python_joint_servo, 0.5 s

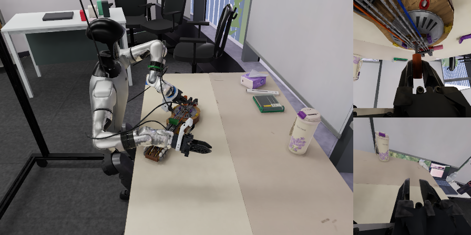R joints -9 -64 -5 -9 50 22 -15, 376 -322 166, 97 -16 -16, -12 -96 25, 21. L joints -120 22 -123 -27 4 65 -64, 312 74 108, 60 40 -70, -55 83 0, 18. Camera 257 -963 768, 1 81 -59, 100 -2 0
right.servo_j([-0.164, -1.117, -0.088, -0.162, 0.870, 0.380, -0.257])
right.gripper.move(0.021)
left.servo_j([-2.093, 0.376, -2.153, -0.472, 0.063, 1.135, -1.112])
left.gripper.move(0.018)

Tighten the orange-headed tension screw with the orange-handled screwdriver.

left.servo_j([-2.115, 0.433, -2.209, -0.566, 0.133, 1.095, -1.025])
left.gripper.move(0.002)
